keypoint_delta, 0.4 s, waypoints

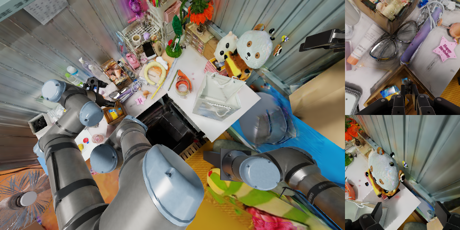R 387 332 266, 3 88 48, 100 0 -8, 87. L -374 674 222, 11 98 15, 97 -8 -21, 16. Camera 735, -6 97 23, 100 6 0

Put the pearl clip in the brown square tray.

R500500500496500500505500500 L495499497486500504516498498
